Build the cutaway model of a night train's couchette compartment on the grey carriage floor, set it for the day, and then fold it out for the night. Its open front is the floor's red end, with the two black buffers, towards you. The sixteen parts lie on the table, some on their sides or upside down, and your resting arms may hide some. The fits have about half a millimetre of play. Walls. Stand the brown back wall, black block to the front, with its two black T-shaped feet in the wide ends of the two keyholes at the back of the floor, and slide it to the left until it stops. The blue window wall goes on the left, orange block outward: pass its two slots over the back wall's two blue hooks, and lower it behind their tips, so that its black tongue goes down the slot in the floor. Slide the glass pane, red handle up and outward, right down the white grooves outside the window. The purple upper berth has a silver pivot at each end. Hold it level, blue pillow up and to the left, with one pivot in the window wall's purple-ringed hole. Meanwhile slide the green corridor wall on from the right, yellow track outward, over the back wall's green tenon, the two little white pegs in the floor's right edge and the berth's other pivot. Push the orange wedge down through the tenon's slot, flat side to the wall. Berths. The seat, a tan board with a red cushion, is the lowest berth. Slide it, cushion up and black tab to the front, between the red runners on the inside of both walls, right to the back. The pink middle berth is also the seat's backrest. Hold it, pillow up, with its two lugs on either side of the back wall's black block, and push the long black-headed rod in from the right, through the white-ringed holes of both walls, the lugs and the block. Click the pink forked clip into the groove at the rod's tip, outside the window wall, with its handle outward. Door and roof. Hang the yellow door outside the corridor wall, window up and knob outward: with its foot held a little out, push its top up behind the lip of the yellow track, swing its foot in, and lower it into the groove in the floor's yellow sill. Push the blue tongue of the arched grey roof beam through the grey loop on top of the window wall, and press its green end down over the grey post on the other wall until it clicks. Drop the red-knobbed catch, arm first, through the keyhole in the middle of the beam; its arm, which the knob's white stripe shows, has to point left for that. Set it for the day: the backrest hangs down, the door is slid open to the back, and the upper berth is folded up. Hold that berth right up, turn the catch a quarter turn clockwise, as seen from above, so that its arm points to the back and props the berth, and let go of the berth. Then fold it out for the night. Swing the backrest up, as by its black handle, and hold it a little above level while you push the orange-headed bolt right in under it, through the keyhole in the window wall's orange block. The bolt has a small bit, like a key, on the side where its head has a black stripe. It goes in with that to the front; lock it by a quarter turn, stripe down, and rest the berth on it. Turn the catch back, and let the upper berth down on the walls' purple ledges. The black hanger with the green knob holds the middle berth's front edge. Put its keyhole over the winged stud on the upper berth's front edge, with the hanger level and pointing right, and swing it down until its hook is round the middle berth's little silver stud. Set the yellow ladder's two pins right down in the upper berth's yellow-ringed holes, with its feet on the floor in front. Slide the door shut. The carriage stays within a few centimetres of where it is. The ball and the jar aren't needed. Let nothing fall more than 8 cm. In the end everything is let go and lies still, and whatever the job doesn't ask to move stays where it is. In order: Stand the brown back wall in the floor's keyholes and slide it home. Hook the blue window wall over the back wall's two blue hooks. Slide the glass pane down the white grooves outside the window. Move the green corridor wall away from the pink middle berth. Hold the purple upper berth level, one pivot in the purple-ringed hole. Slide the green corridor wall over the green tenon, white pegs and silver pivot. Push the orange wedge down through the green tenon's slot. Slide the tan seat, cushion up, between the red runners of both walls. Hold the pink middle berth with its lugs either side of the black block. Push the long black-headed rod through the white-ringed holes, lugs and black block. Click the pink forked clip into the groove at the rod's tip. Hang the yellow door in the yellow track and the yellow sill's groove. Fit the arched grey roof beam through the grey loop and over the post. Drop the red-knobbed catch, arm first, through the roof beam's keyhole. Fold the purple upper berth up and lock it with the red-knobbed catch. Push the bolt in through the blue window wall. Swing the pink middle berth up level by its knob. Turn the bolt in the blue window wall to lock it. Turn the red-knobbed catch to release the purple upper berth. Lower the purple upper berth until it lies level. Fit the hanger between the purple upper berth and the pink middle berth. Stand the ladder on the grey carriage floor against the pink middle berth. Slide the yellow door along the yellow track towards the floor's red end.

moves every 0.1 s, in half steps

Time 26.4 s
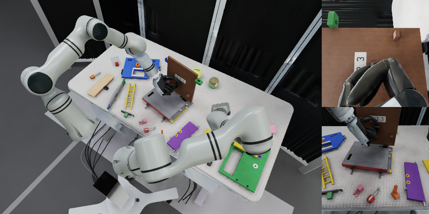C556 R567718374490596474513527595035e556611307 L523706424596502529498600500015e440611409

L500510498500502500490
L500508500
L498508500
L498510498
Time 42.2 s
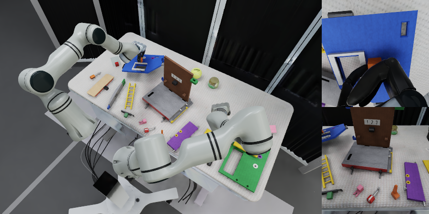C556 R567718374490596474513527595036e556611307 L469718483521597484530509595025e434619414

L534424503484522476490
L534426501482522476490
L534428499482522474490
L534428499482522474490
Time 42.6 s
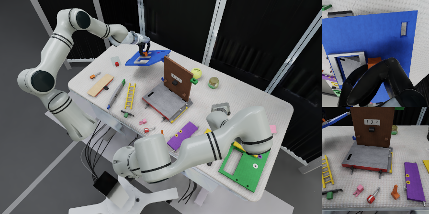C556 R567718374490596474513527595036e556611307 L476705481532588466548516587025e423607417

L532430499482522476490
L534428501482522474490
L528436501484522474490
L520444496484520474490
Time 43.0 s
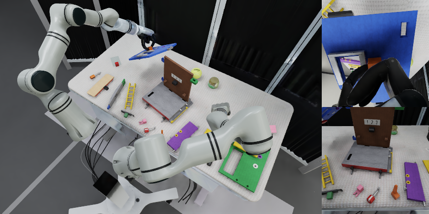C556 R567718374490596474513527595036e556611307 L483693479541575449564517575025e419605418

L496464496485514472490
L480480494487510469490
L467494493485504466490
L463496492483502464490
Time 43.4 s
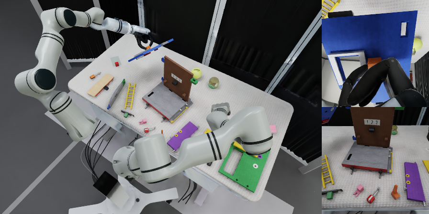C556 R567718374490596474513527595036e556611307 L479691476551559437572510568025e407612421

L461500492485502464490
L461504486485504464490
L468508483483502464490
L472514479483502466490
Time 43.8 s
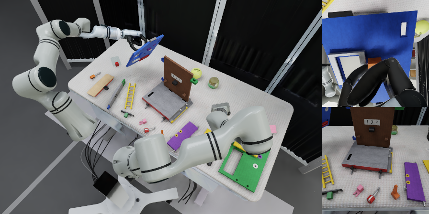C556 R567718374490596474513527595036e556611307 L472692472563533430575497566025e397628422

L489526465481498468490
L503536452479494468490
L514540445477492470490
L517542447477492474490
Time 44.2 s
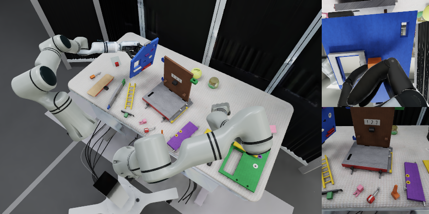C556 R567718374490596474513527595036e556611307 L473699463570511429571493570025e393641420

L514528465484494482490
L516528465487494485490
L517524468488494483490
L516526465487496487490
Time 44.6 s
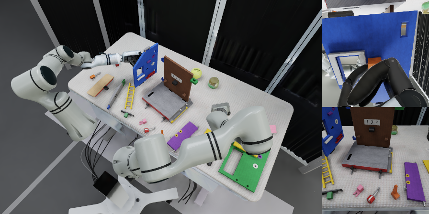C556 R567718374490596474513527595037e556611307 L477705454573496431568492573025e393651417

L515516475493496491490
L516510481496498496490
L516510481496498498490
L513508487
